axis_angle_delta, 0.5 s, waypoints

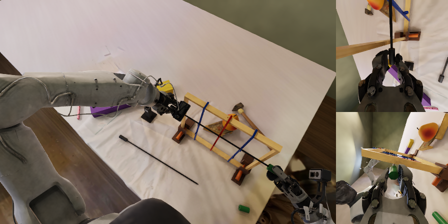R 537 -164 211, 25 96 10, 26 4 -97, 23. L 492 263 216, 50 -29 -81, -86 -7 -51, 15. Camera 177 17 868, 38 33 -86, 66 -75 0

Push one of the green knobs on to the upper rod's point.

right position: -0.2 1.4 0.1; rotation: -0.69 -0.42 0.60 0.4; gripper: 0.0
left position: -0.1 0.0 0.0; rotation: -0.98 -0.11 -0.16 0.1; gripper: 0.0
